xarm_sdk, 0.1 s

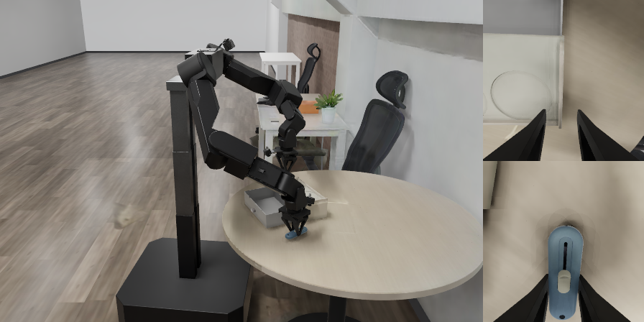R 517 -425 21, 9 5 -99, 76 -64 4, 29. L 468 -80 130, -1 -2 -100, -47 88 -1, 34. Base. Camera 491 -1816 799, -12 93 -34, 99 12 0
right.set_servo_cartesian([517.4, -425.4, 21.4, 177.8, -5.7, 50.1])
right.set_gripper_position(250)
left.set_servo_cartesian([467.6, -80.4, 130.3, -179.5, -0.9, -151.7])
left.set_gripper_position(288)
base.move(0.0, 0.0, 0.0)

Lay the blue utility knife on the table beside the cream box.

right.set_servo_cartesian([517.5, -424.1, 20.1, 177.8, -5.7, 50.1])
right.set_gripper_position(0)
left.set_servo_cartesian([465.8, -80.3, 124.5, -179.8, -0.6, -152.3])
left.set_gripper_position(293)
base.move(-0.2, 0.0, 0.0)
